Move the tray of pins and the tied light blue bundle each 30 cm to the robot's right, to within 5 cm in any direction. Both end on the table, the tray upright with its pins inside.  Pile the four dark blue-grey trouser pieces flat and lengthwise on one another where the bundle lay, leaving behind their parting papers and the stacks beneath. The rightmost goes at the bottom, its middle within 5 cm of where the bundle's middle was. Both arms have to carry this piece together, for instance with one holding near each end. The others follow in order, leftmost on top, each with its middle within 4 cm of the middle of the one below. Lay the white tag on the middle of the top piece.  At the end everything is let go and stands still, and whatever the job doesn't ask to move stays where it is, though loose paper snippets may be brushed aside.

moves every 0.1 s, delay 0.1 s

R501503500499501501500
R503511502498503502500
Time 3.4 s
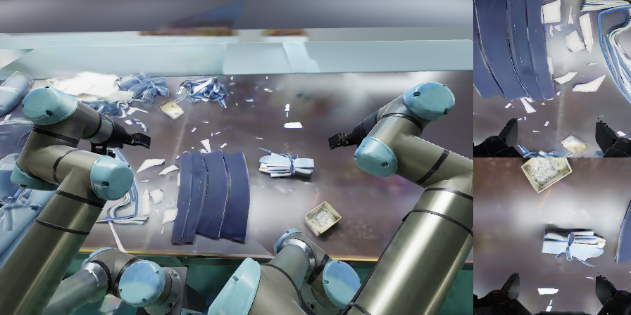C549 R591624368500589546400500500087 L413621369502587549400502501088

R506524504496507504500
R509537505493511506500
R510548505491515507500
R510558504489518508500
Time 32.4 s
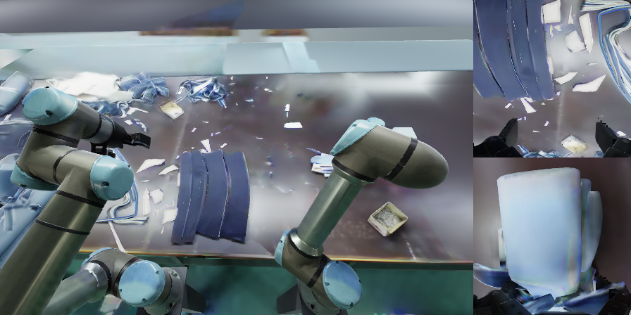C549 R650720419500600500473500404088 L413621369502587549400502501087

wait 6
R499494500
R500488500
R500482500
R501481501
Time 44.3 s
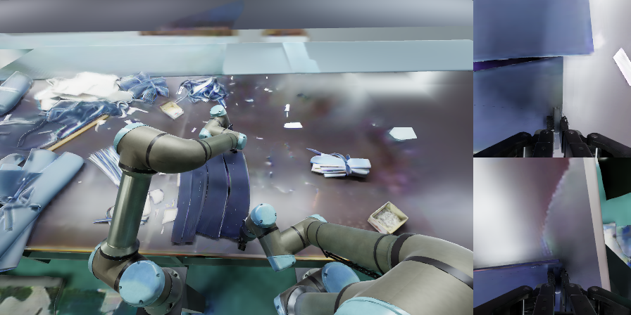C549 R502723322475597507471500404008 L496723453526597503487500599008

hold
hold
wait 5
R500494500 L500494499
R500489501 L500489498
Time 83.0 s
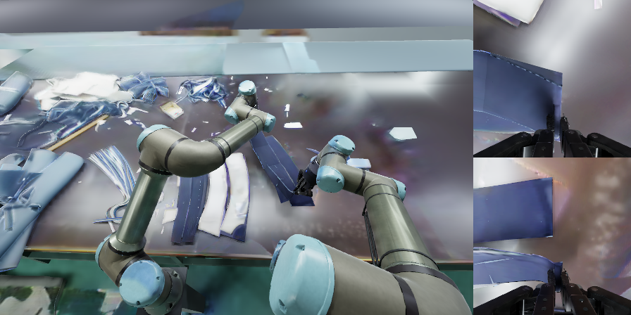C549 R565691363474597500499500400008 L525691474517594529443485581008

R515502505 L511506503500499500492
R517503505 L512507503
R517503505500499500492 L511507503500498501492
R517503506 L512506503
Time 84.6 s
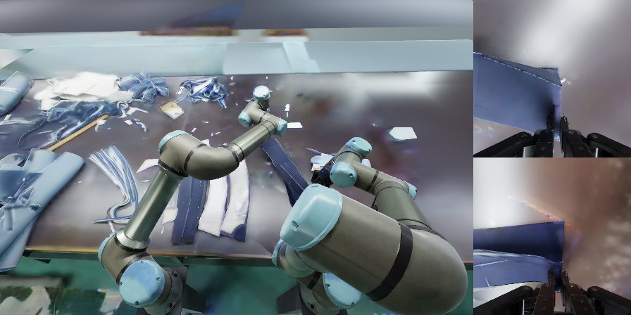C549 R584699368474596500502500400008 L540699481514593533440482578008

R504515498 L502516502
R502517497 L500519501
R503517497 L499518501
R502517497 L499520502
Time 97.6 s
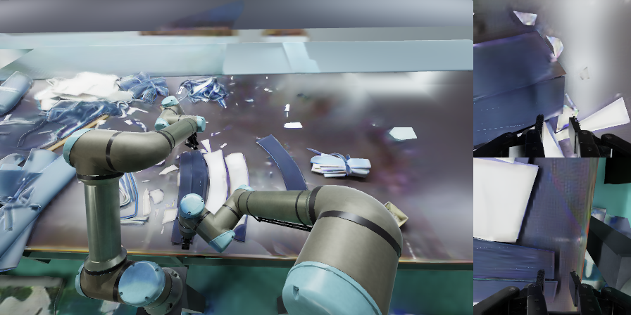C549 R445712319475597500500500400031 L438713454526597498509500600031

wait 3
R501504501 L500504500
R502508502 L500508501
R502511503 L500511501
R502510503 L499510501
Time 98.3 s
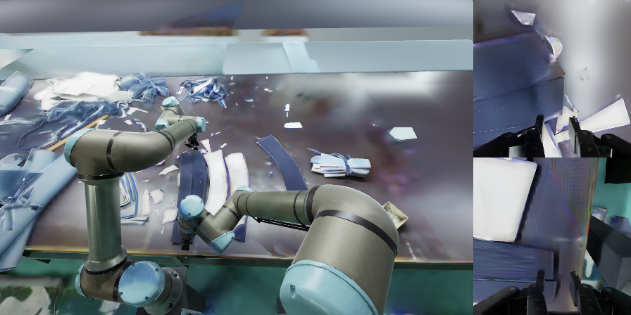C549 R445713319474597500500500400031 L438714454526597498509500600031

R501509502 L499509501
R501508501 L499508501
R501508501 L500508501
R501507501 L500507501
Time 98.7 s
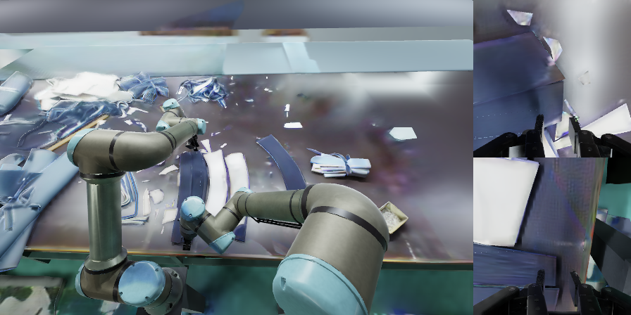C549 R445717320475597500500500400031 L437717455526597498509500600031

R501506502 L500506500
R501505501 L500505500
R501505501 L500505500
R501505501 L500505500
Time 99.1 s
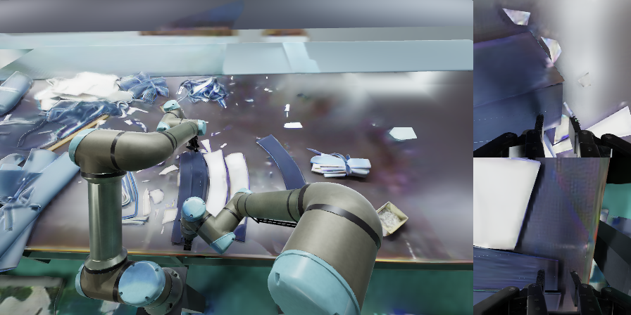C549 R445719320475597500500500400031 L437719455526597498509500600031

R501505501 L500504500
R501504501 L500504500
R501503500 L500504500
R501503501 L500504500
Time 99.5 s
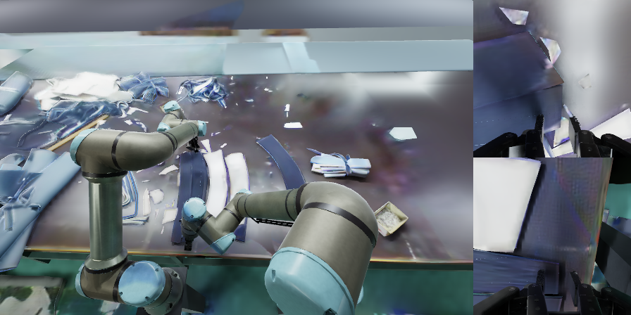C549 R445720321475597500500500400031 L438721455526597498509500600031

R501503500 L500503500
R501503501 L500503500
R501503500 L499503500
R501503501 L499503500
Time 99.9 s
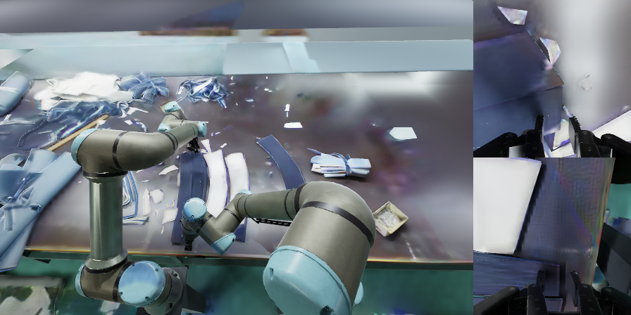C549 R445721321475597500500500400031 L438722456526597498509500600031

R501504500 L500503500
R501503501 L500503500
R500503500 L500503500
R500503501 L500503500
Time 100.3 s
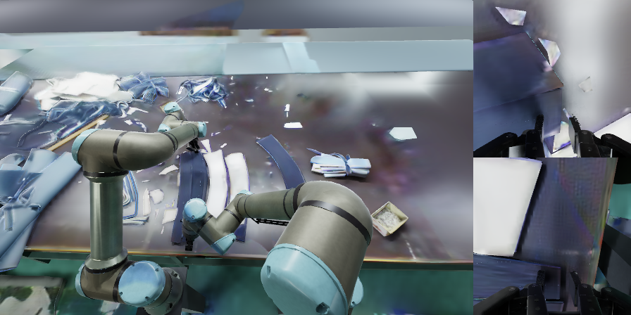C549 R446722321475597500500500400031 L437723456526597498509500600031

R500503500 L500502500
R500501500500500501470 L500501500500500500470
R501500500500500501470 L500500500500500500470
R501500500499500500471 L500500500500500500471
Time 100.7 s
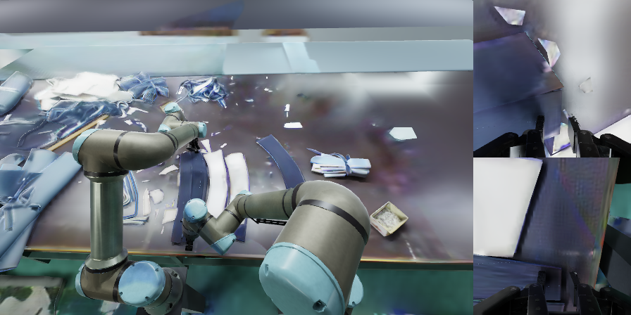C549 R446723321474597500500500400021 L437723456526597498509500600022

R500500500500500500488 L500500500500500500487
R500499500500500500492 L500500500500500500492
R500500500500500500492 L500500500500500500492
R501500500500500500492 L500500500500500500492
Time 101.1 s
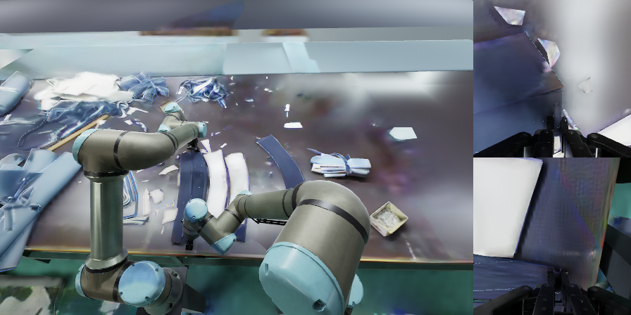C549 R446723321474597500500500400009 L437723456526597498509500600008

hold
hold
hold
hold
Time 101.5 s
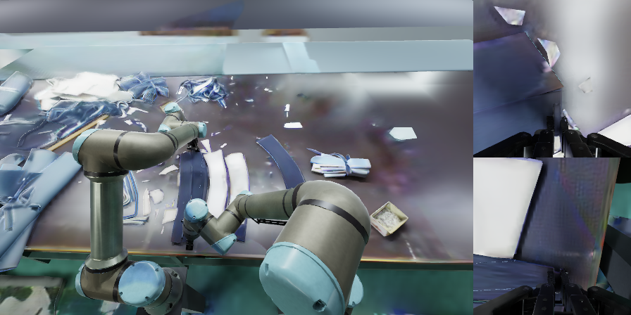C549 R446723321474597500500500400009 L437723456526597498509500600008

hold
hold
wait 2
R499494501 L500494499
R499488502 L500488498
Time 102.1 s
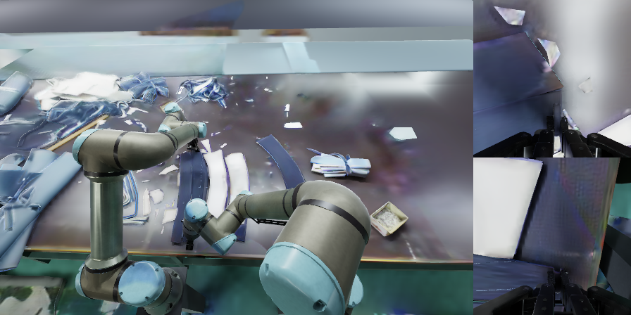C549 R446723321474597500500500400009 L437723456526597498509500600008

R500483502 L500483497
R500483503 L501481498
R500483504 L501481498
R499484504 L501481498
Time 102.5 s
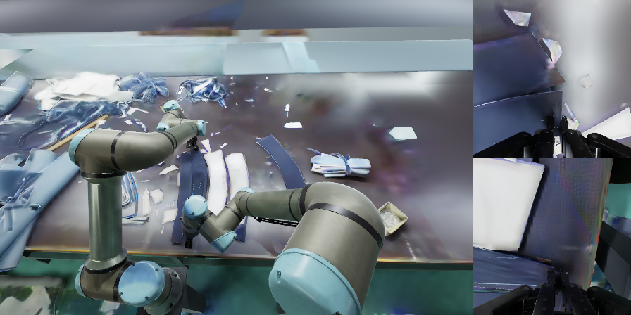C549 R446717322474597500500500400008 L437718455526597497509500600008

R500483504 L501481498
R500483503 L501481498
R500488502 L501485499
R499489502 L501485499
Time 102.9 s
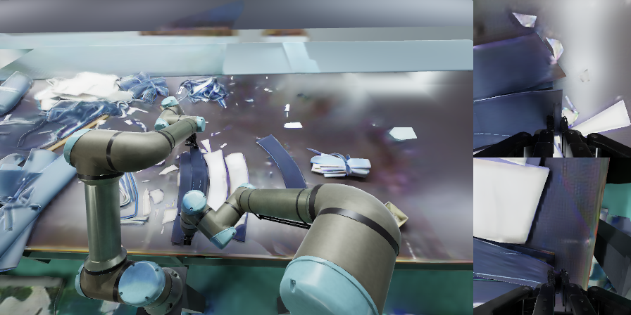C549 R446711323474597500500500400008 L437713454526597497509500600008

R500488502 L501484499
R500483502 L502480499
R500483502 L502480499
R499483502 L502480499
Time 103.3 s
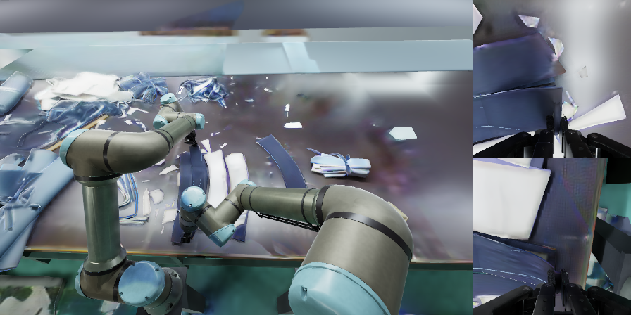C549 R446707323474597500500500400008 L437708454526597497509500600008

R499483502 L501480498
R500483502 L501481499
R500483502 L501481499
R500489502 L501486500
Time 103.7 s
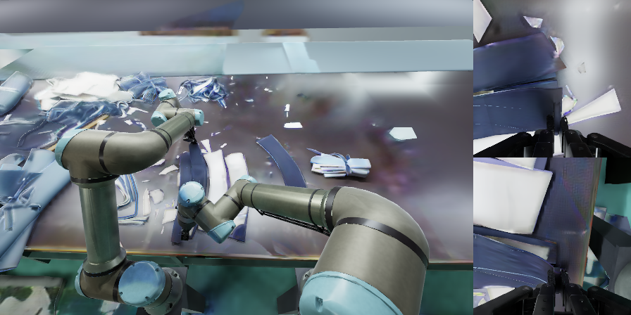C549 R446701324474597500500500400008 L437702453526597497509500600008

R499495501 L501491499
L501496500
L501497500
L501497500
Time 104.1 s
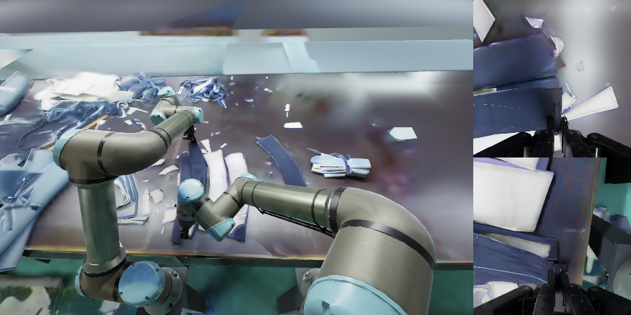C549 R445698324474597500500500400008 L437700453526597498509500600008

L501497500
L501498500
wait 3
R504496502 L503495500
R508492504 L507492500
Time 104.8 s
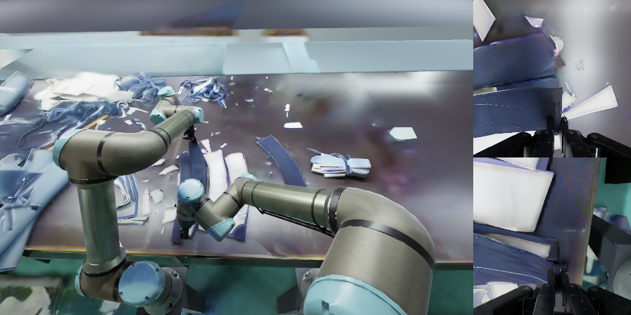C549 R445698324474597500500500400008 L438699453526597498509500600008

R512488506500499500492 L509489499
R512488506 L509489499
R512488506 L508488499500499500492
R511489506 L508489500
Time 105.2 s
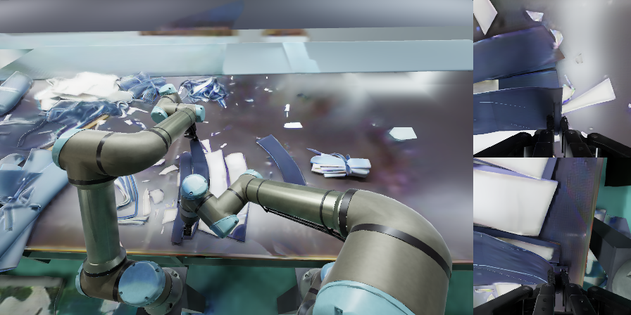C549 R449695326474597500501500400008 L440695453526597498509500600008

R511489505 L508489500
R510490505500499500492 L508490500501499500492
R512493504 L509493501
R515496504 L511498502
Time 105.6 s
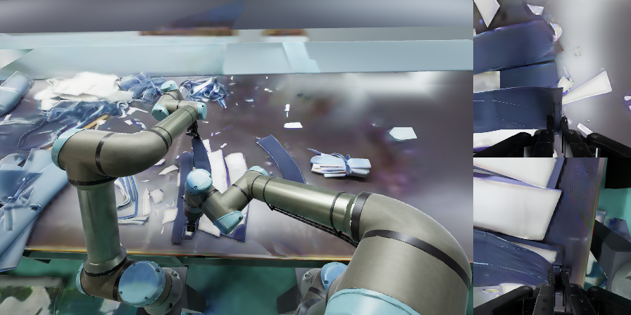C549 R453691328474597500501500400008 L443691453526597499508499600008

R517498504 L512500503
R517499504500499500492 L512501503500499500492
R516499504 L512502503
R516499504 L512502503
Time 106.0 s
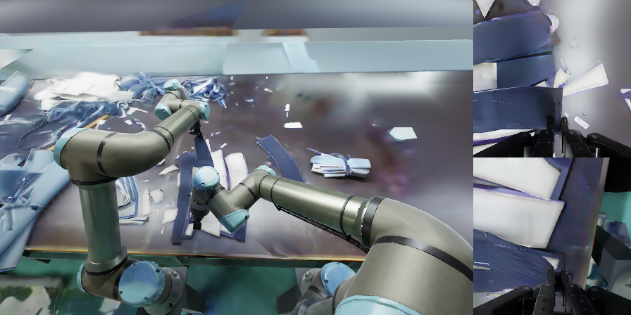C549 R458690330474597500502500400008 L448690454526597500507498600008

R516498504500499500492 L512503503500499500492
R514499503 L510502503
R514499503 L510503503
R515500504 L511503503500499501492
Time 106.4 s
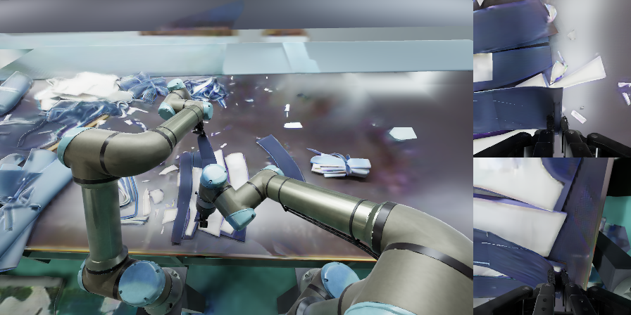C549 R464690331474597499504500400008 L452690455526597501505498600008

R517499504500499500492 L512503503
R517500504 L512503503
R516500503 L512504504500499500492
R516500504500499500492 L513504504
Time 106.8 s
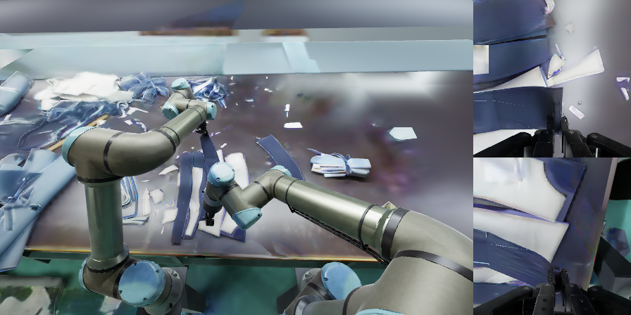C549 R469690333475597499505500400008 L456690456525597502504497600008

R516499504 L513503504
R515499504 L511503503501500500492
R515500503499499501492 L510503503
R516500503 L511504503501499500492
